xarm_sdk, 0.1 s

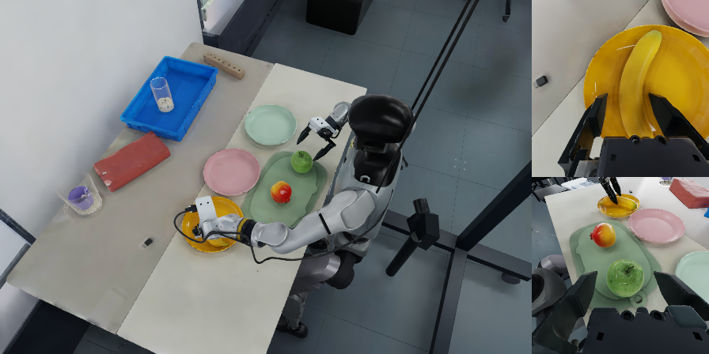R 200 -136 96, 42 71 -56, 85 -52 -2, 80. L 397 218 38, 43 -30 -85, -72 -69 -12, 58. Camera 11 642 1147, 22 -50 -84, -92 -40 0
right.set_servo_cartesian([200.1, -135.7, 96.1, -177.7, -55.9, 56.8])
right.set_gripper_position(828)
left.set_servo_cartesian([396.7, 217.6, 37.8, -172.0, -30.7, -50.2])
left.set_gripper_position(604)

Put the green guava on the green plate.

right.set_servo_cartesian([208.1, -125.0, 67.0, -176.9, -56.3, 55.7])
right.set_gripper_position(839)
left.set_servo_cartesian([386.7, 223.0, 69.1, -172.3, -31.1, -49.9])
left.set_gripper_position(609)
